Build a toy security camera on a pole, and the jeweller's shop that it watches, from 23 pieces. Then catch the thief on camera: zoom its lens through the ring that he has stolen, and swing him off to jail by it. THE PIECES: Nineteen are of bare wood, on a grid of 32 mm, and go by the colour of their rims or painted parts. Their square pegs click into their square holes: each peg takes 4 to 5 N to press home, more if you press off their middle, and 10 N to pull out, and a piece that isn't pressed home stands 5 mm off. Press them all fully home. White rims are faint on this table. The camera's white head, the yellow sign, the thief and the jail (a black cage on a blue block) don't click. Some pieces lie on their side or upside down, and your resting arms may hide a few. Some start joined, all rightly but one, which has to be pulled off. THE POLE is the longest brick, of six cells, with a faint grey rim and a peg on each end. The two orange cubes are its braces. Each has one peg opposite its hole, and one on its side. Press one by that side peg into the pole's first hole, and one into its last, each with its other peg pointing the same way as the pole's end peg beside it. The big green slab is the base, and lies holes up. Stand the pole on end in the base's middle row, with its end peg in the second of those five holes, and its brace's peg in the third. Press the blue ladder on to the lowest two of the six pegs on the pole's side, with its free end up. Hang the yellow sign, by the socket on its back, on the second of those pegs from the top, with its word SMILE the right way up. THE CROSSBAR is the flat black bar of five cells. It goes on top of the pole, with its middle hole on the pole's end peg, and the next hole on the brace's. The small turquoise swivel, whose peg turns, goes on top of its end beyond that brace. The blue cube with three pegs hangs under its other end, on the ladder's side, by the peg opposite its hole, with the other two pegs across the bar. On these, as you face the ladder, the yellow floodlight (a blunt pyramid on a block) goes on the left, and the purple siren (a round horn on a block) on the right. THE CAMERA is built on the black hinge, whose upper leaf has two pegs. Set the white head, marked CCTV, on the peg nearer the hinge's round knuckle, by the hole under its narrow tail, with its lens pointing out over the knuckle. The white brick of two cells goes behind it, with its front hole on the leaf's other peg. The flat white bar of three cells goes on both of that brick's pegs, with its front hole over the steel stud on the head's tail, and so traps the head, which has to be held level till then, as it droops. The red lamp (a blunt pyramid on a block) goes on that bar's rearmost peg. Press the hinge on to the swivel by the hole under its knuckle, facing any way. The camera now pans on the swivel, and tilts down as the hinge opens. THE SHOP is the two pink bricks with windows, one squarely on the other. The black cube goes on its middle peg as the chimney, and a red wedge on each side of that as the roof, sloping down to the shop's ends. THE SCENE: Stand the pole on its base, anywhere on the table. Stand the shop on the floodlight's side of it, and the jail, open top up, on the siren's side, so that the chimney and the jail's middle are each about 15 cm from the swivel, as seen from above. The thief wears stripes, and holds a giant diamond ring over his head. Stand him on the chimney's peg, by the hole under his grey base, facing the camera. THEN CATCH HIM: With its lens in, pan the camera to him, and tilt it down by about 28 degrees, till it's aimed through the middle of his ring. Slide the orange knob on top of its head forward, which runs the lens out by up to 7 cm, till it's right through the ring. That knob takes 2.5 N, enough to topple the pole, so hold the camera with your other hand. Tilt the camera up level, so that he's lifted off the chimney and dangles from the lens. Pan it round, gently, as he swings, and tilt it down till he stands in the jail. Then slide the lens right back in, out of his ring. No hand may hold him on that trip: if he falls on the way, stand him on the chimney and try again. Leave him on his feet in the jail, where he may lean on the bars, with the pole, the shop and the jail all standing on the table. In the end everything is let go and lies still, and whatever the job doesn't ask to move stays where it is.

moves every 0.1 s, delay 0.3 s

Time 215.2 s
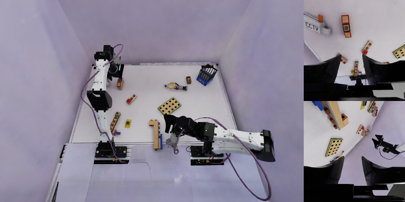C559 R519696334434561544432427500061 L433697412506595532599498487070

L487535520500496503500
L487538518499496504500
L486539514498496504500
L486538512497496504500
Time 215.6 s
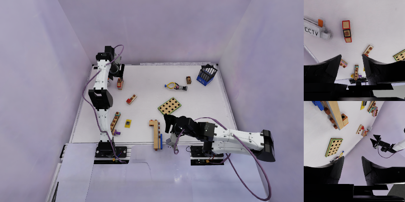C559 R519696334434561544432427500061 L433702417506594534599497488070

L487536512498496504500
L487530511498496504500
L487532510498496504500
L487531509498496504500
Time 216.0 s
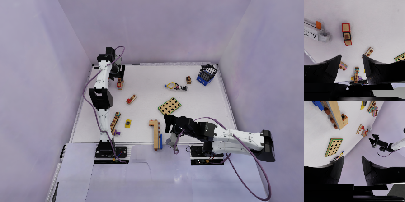C559 R519696334434561544432427500061 L433706419507594534599497488070

L487533509497496504500
L487529508497496504500
L487526508498496504500
L487525508498496504500
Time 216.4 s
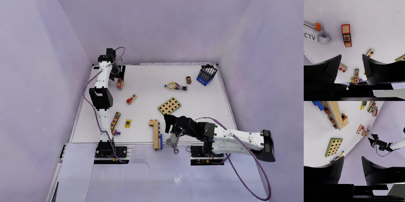C559 R519696334434561544432427500061 L433708420507594534599497489070

L487525508498496504500
L487525507497496504500
L487525506497497504500
L487525506497497504500
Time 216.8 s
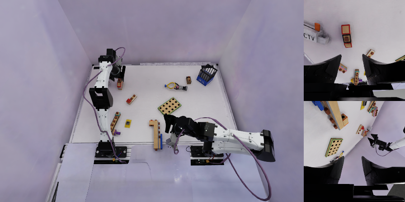C559 R519696334434561544432427500061 L433709420507594534599497489070

L487525506497497504500
L487524506497497504500
L487524506497497504500
L487524506497497504500
L487524506497497504500
L487524506498497504500
L487521506498497504500
L489513505499497504500
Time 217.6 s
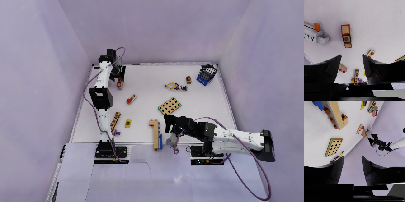C559 R519696334434561544432427500061 L433710420507594534599497489070

L491507503500498504500
L492505503500498504500
L493504503501498503500
L493504503501498503500
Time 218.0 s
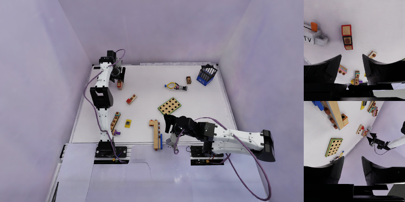C559 R519696334434561544432427500061 L432714421506595532599497490070

L493504503501498503500
L493504502500498503500
L493504501499498503500
L493504500499498503500
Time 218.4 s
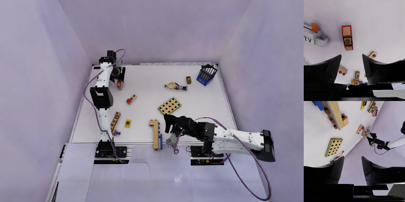C559 R519696334434561544432427500061 L431714421506595532599497490070

L494504500499498503500
L494504500499498503500
L494503500499498502500
L495503500
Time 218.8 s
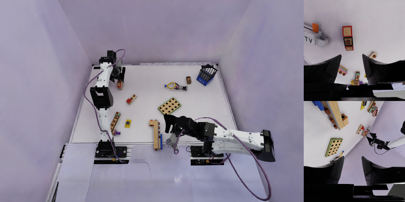C559 R519696334434561544432427500061 L431714422506594533599498490070

L495503500
L494514505500498502500
L493524510500497503500
L493535514499496503500
L493541515499496503500
L493535512498496503500
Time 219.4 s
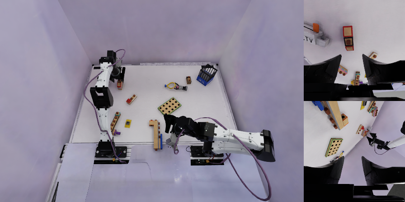C559 R519696334434561544432427500061 L431715422505594533600498490070

L494528511500497502500
L494520510501498502500
L495516511502498502500
L495514508501498502500
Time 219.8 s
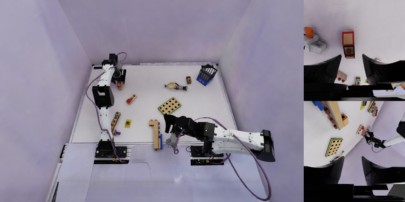C559 R519696334434561544432427500061 L430725425504595531600499493070

L494517506
L495516505
L495514506
L495511506
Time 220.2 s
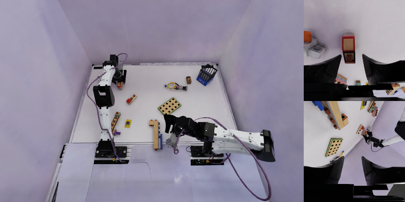C559 R519696334434561544432427500061 L430729428504595532600499493070

L495511507501498502500
L495510507501498502500
L495508506501498502500
L495506505501499502500
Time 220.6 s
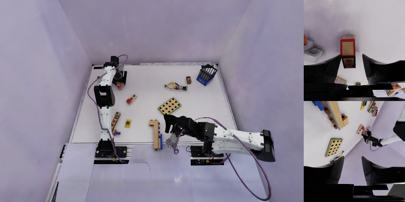C559 R519696334434561544432427500061 L430732428504595531600499493070

L495503505502499502500
L495501505502499502500
L495501504501499502500
L495501502
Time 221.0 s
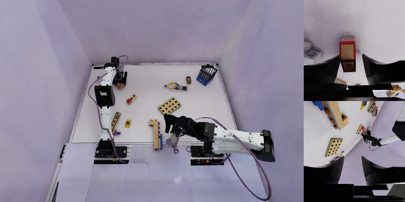C559 R519696334434561544432427500061 L430734428504595531600498493070

L495502502
L495501502
L495501502
L495501502
L495501502
L495501502
L495501502
L495501502
L495501502
L495501502
L495501502
L495501501
L496500500
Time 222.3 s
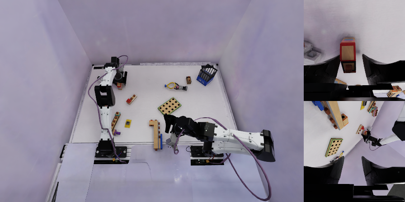C559 R519696334434561544432427500061 L430734429503595532600499493070

L497499500
hold
hold
hold
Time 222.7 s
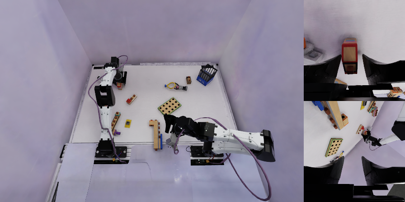C559 R519696334434561544432427500062 L429735430502595532600500494070

L499501498
hold
hold
hold
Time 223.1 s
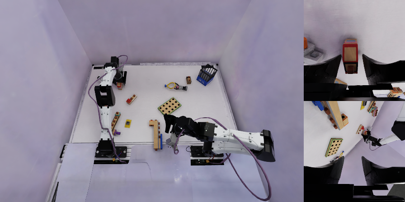C559 R519696334434561544432427500062 L429735430502595532600500494070

L500500499500500501460
L500500499500500501460
L500501499500500500460
L501501499500500500468
L501501499500500500469
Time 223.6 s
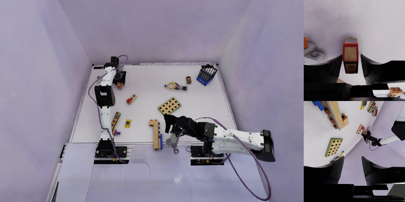C559 R519696334434561544432427500062 L429735430501595532600500494045

L501501499500500500469
L501501499500500500469
hold
hold
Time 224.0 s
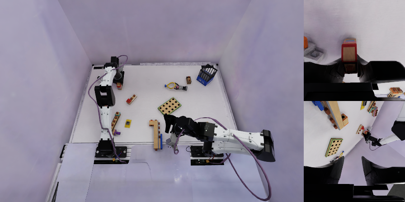C559 R519696334434561544432427500062 L429735430501595532600500494031

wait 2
L501489495
L501477491
L500460483
L499442475500499500490
L489430464500494500490
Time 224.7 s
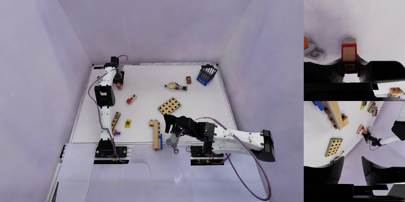C559 R519696334434561544432427500062 L429735430501595532600501494031

L489435474503494500490
L480436470504489500490
L475451469504486500490
L473465461501484500490
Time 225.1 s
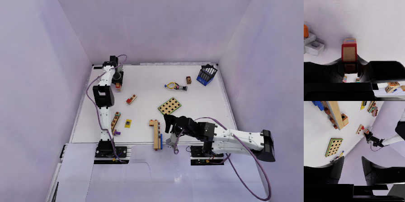C559 R519696334434561544432427500062 L428727423501596528600500496031

L476470467502485500490
L478470472505485500490
L480470473507485501490
L483473473506486501490
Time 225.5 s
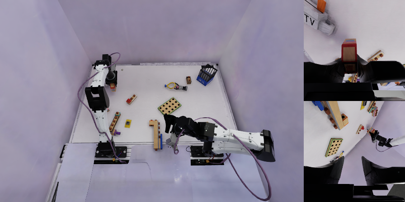C559 R519696334434561544432427500062 L422717414498596527600500506031

L482473471507485501490
L481475471507484501490
L484480473507486501490
L485482471506486501490
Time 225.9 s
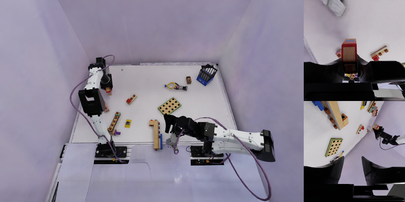C559 R519696334434561544432427500062 L415714401493597524597501522031

L486485469507486502490
L490486478506489502490
L490489478506489502490
L490491483506489502490
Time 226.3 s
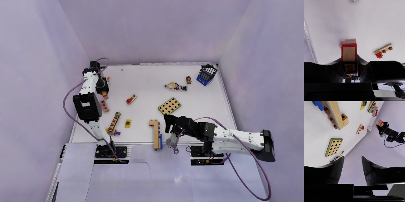C559 R519696334434561544432427500062 L410712390490597524593501536031

L493495485505492501490
L494499487504493501490
L495500493506494502490
L496500496505495502490
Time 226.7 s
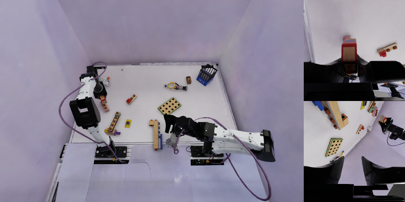C559 R519696334434561544432427500062 L407712381487596524589501545031

L496500498505496502490
L495498503506497502490
L496499503506498502490
L497499503505498502490
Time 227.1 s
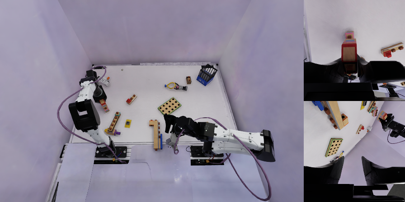C559 R519696334434561544432427500062 L407716377486597522587501550031

L497495505505499502490
L497494505505499502490
L497495505505499502490
L498498503504499502490
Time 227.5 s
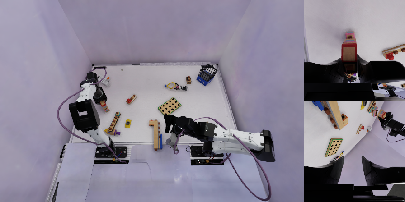C559 R519696334434561544432427500062 L406719376485596522586501551031

L498496503504499502490
L497493503504499502490
L497491504505499502490
L498491504504499502490
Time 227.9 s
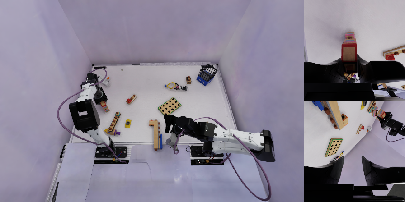C559 R519696334434561544432427500062 L406721376485596523586501551031

L498490503504499501490
L498489503504499501490
L498489503504499501490
L498489503504499501490
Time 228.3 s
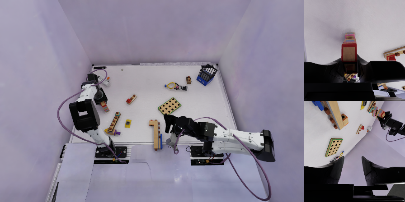C559 R519696334434561544432427500062 L406722376485596524586501551031

L498489504504499501490
L498489504504499501490
L498490503504500501490
L498491503503500501490
L499492503503500501490
L499492503
L499492503
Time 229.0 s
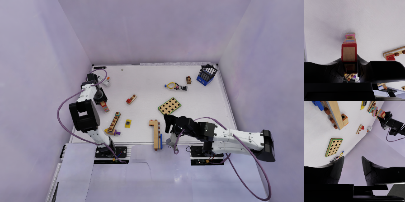C559 R519696334434561544432427500062 L406721376484596524586501552031

L499492503
L499492503
L499492503
L499493503
L499494503
L499496502
L499498502
L499498502
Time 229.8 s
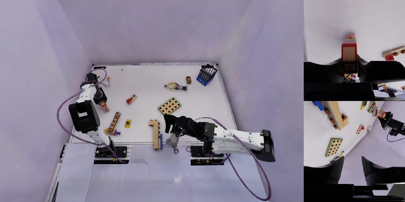C559 R519696334434561544432427500062 L406720377484595526586500552031

L499498502
L499498502
L499498502
L498502502
L496509503
L495512503
L497512501
L499512499
L500510498
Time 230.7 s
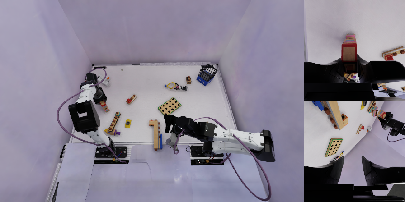C559 R519696334434561544432427500062 L405720377483595527585500552031

L501509498
L501510497
L501510497
L501510497
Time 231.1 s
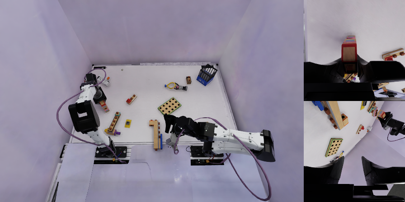C559 R519696334434561544432427500062 L404720378483594529585499553031

L501509497
L501509497
L501509497
L501509497
L501509497
L501509497
L501509497
L501509497
L501508497
L501507498
L500506499
L500506500
L500505500
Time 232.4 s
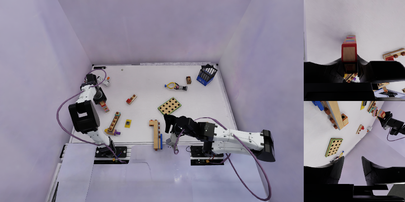C559 R519696334434561544432427500062 L404721378483594528585500552031

L500505499
L500505499
L500505499
L500505499
L500505499
L500505500
L501504500
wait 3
